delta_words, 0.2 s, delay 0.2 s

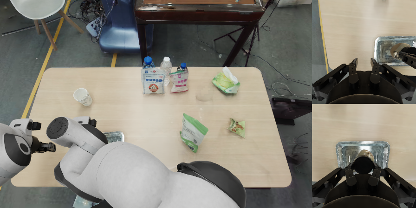R -297 800 131, -1 100 0, 100 1 8, 59. L -489 751 105, 0 100 0, 100 0 8, 44. Camera 895, -1 92 40, 100 1 0

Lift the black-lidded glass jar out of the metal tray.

R left 3 up 10 away 2 tipaway 0 close 40 L right 0 close 1
